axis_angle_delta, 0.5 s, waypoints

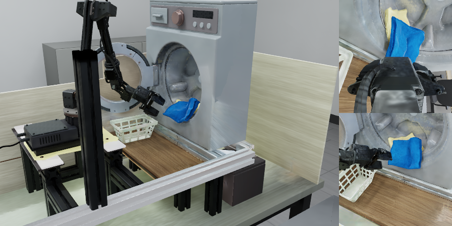R 280 35 134, 71 -51 -49, 11 -61 79, 52. Camera -299 -882 497, 53 78 -33, 83 -56 0

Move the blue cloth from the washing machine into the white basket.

position: 1.9 -1.0 -1.6; rotation: -0.87 -0.11 0.49 4.1; gripper: 5.1
